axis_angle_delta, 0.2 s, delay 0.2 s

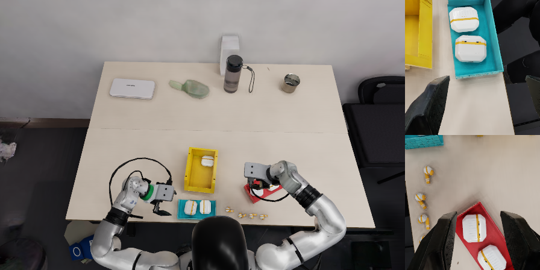R 265 -155 125, 7 45 -89, 98 -20 -3, 41. L 208 139 98, -25 -63 -74, -96 25 11, 73. Camera 49 33 998, 43 -2 -90, -6 -100 -1

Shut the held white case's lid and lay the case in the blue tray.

right position: 0.0 0.0 0.0; gripper: 4.1
left position: -0.1 0.2 0.2; rotation: -0.47 0.36 0.80 0.6; gripper: 7.3
